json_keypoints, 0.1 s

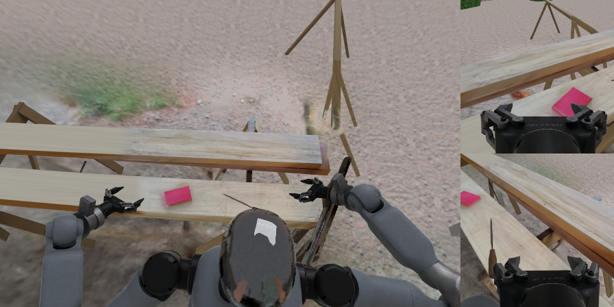R 402 -207 124, 42 61 -68, 78 -62 -7, 84. L 305 450 167, 74 -33 -58, -41 -91 0, 102. Camera -107 46 1150, 54 3 -84, 8 -100 1
{"right": {"points": [351.4, -279.5, 204.9, 361.5, -174.6, 127.5, 442.4, -239.1, 120.2]}, "left": {"points": [215.7, 489.7, 236.8, 279.7, 394.5, 166.5, 329.4, 505.7, 166.7]}}

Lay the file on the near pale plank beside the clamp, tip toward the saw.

{"right": {"points": [362.1, -243.7, 200.2, 362.4, -143.6, 117.0, 444.6, -200.7, 109.3]}}
